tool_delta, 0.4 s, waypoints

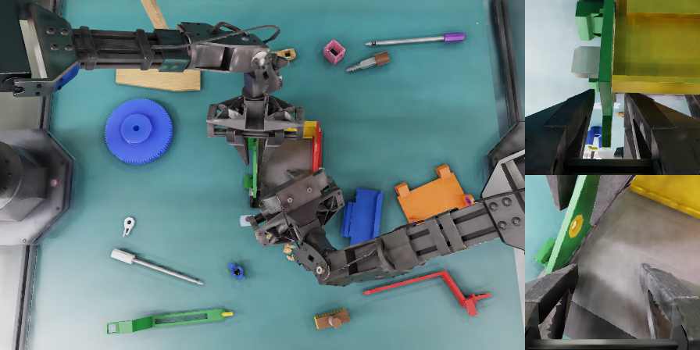R -9 772 164, -39 56 73, 89 2 46, 44. L -47 752 201, -5 86 -51, 100 3 -5, 21. Camera 792, -4 97 22, 100 5 0

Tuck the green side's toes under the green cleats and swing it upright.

R490505503499498498501 L501500472499500500501
